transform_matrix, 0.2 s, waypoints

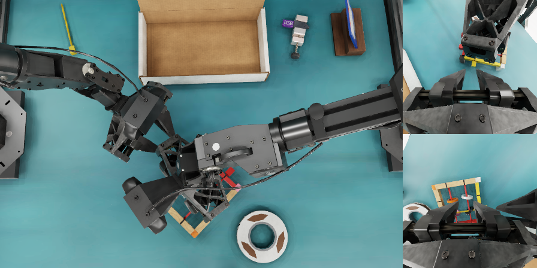R -120 36 68, -16 20 -97, 82 57 -1, 35. L -34 71 70, -41 -59 -69, -84 54 3, 26. Camera -166 4 766, 21 0 -98, -2 -100 0
right matrix: -0.551 0.819 -0.158 -0.120 0.793 0.573 0.205 0.036 0.259 -0.013 -0.966 0.068; gripper: 0.035
left matrix: -0.355 -0.839 -0.411 -0.034 -0.594 0.542 -0.594 0.071 0.721 0.033 -0.692 0.070; gripper: 0.026

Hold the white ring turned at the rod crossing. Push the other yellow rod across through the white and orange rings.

right matrix: -0.548 0.821 -0.159 -0.123 0.790 0.571 0.224 0.044 0.274 -0.003 -0.962 0.075
left matrix: -0.222 -0.930 -0.292 -0.016 -0.693 0.361 -0.624 0.091 0.685 0.064 -0.725 0.066
